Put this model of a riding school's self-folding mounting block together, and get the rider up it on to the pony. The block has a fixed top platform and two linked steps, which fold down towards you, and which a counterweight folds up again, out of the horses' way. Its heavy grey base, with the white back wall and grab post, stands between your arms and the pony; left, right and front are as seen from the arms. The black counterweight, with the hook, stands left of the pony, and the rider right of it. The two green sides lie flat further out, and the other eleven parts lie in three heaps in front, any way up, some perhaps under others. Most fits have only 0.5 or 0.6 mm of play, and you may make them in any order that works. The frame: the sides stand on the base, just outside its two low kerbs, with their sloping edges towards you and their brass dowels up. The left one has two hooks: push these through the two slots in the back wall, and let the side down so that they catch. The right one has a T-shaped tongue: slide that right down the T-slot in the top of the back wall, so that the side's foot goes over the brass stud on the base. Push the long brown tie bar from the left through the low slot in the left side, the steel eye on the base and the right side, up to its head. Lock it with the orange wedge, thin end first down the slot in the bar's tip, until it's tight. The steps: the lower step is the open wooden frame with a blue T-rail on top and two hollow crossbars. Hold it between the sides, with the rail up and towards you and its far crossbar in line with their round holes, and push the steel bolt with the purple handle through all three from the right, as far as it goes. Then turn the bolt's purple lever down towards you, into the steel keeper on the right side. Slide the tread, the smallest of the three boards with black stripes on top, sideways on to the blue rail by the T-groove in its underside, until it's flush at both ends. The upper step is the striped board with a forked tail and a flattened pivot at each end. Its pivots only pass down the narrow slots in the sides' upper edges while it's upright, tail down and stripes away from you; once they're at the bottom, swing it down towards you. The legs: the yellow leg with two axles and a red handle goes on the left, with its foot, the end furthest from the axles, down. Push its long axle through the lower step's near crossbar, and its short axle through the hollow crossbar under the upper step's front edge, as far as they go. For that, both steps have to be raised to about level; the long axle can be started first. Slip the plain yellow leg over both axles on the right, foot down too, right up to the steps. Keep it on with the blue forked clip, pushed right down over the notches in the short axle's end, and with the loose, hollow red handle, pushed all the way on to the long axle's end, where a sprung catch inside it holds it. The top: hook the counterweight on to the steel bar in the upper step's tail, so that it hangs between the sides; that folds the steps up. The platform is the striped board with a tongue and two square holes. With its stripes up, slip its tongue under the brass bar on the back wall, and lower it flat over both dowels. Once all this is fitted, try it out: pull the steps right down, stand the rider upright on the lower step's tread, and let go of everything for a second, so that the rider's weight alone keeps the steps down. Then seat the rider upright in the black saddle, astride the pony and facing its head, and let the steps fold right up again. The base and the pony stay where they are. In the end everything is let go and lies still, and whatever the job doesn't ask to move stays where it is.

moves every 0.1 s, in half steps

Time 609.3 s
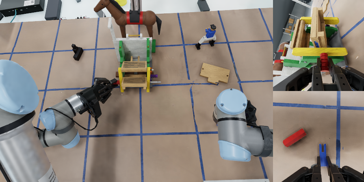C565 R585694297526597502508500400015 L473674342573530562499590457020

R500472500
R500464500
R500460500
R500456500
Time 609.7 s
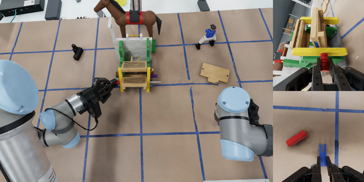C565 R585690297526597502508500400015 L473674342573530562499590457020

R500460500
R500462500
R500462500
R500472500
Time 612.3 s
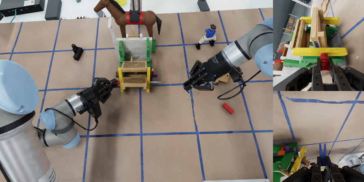C565 R542654326432570479512482402015 L473674342573530562499590457020

R484464529498506517490
R493482516499504510490
R497492506
R499498503
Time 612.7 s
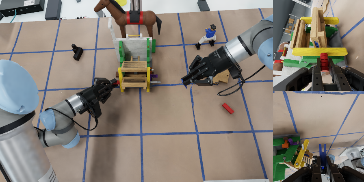C565 R541650328428566480511482402015 L473674342573530562499590457020

hold
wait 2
R491502508499502503490
R465498524498506513490
R433492547494512526490
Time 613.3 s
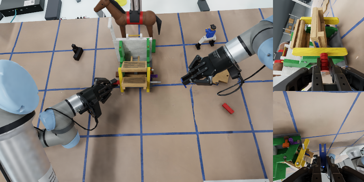C565 R540650329426564481510482402015 L473674342573530562499590457020

R397482574493520541490
R373476597489526554490
R362470610487530562490
R367468614485532563490
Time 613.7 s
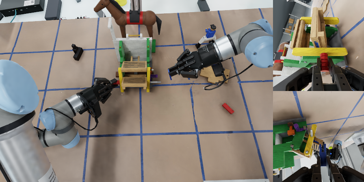C565 R526648339413547486504480402015 L473674342573530562499590457020

R384470604487528558490
R412478584489524545490
R442484556492516530490
R466492533494510517490
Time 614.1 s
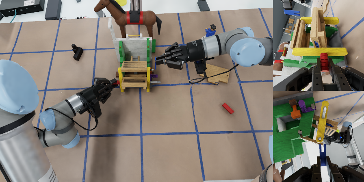C565 R515645350404528494498475403015 L473674342573530562499590457020

R482496517498504508490
R491498508
R495498503
R497498502
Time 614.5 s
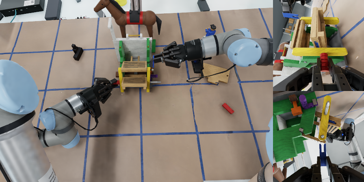C565 R513644352403526495498474403015 L473674342573530562499590457020

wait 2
R495504498498500501490
R495506498
R494510497497500502490
R494512497
R494510497
R494510497496500500490
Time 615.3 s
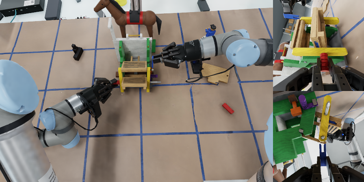C565 R512645352403525495498473404015 L473674342573530562499590457020

R494510497
R494508497
R494508497
R494508497496500500490
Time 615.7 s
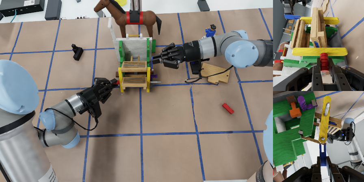C565 R512646351403525495498472404015 L473674342573530562499590457020

R495508496
R495508496
R495508496
R495508496
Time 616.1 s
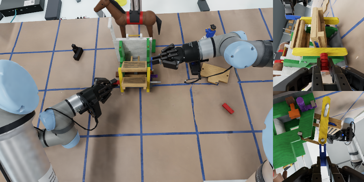C565 R511647351403525495498471404015 L473674342573530562499590457020

R496508498497500502490
R495510498
R496508498
R496506498
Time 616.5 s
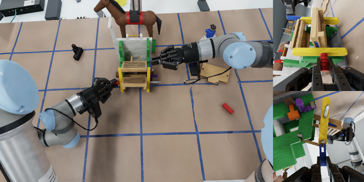C565 R511648351403524494498470405015 L473674342573530562499590457020

R496506498
R496504498
R496504498
R498502497
R499502498
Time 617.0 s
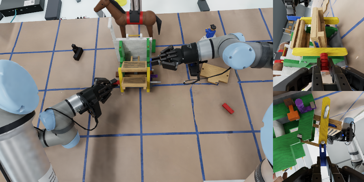C565 R511648351403524494498469405015 L473674342573530562499590457020

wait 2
R499502498
R499504498
R499504498
R498504497
R498504497
R498504497
R499506498
R499506498
R499504498
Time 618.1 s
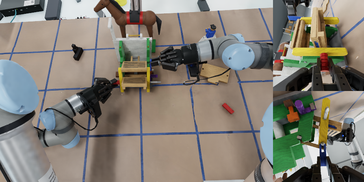C565 R511649351403524494498469405015 L473674342573530562499590457020

hold
R501500493515500498490
R500500488533500497490
R500498484546500497490
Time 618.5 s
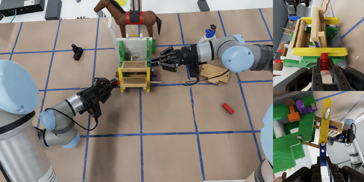C565 R510649350403524496498474403015 L473674342573530562499590457020

R503498480558500497490
R502498478563500497490
R503500477565500498490
R503500480558500497490
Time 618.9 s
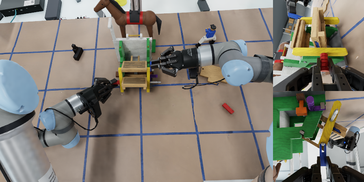C565 R510649348403525502498499400015 L473674342573530562499590457020

R504502482551500497490
R504500491527500499490
R505500497506500499490
R505500504484500500490
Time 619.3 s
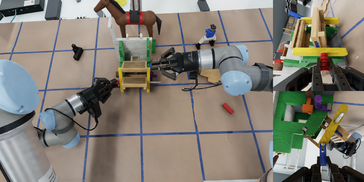C565 R511649346403525506498513401015 L473674342573530562499590457020

R505500509470500501490
R504500511463500500490
R502500512462500501490
R502500512463500500490
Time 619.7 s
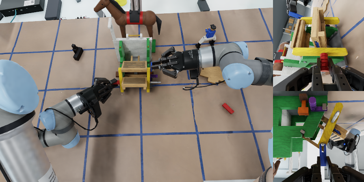C565 R511649348403526502498499400015 L473674342573530562499590457020

R502500512465500499490
R501500511468500500490
R502500508475500500490
R502500503488500500490
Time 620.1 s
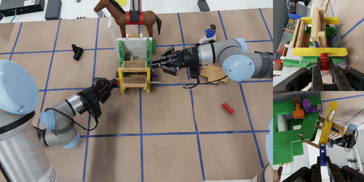C565 R511649349403526499498486401015 L473674342573530562499590457020

R501498502502500499490
R501498497511500499490
R501498497516500500490
R501498493521500500490
